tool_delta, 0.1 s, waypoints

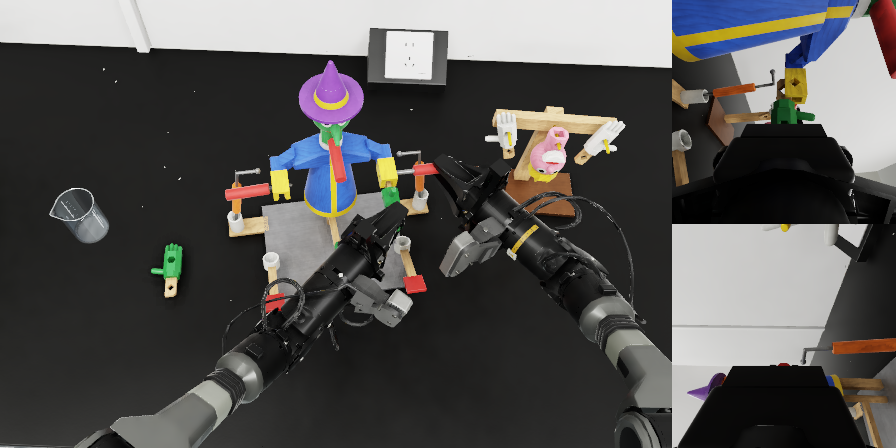R 153 645 448, -65 -5 76, -3 100 4, 13. L 87 661 379, 66 -6 75, 1 -100 -9, 26. Camera 824, 1 87 49, 100 -1 0

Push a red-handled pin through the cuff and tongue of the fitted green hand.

R499500500500500500487 L502502497501500500474
